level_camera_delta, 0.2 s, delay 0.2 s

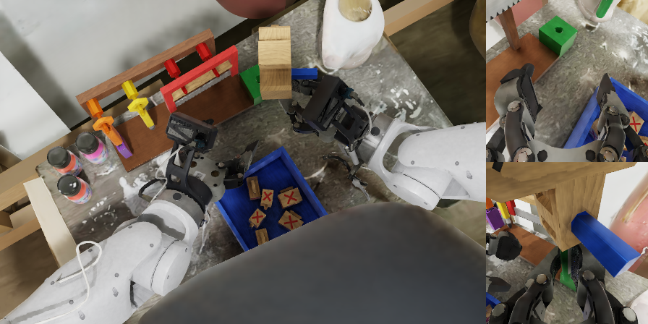R 53 859 303, -84 10 53, 53 -10 84, 11. L -16 939 242, 46 39 80, 89 -21 -41, 68. Camera 1022, 0 98 21, 100 0 0

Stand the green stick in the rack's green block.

R483523536495515508489 L500500500500500500501
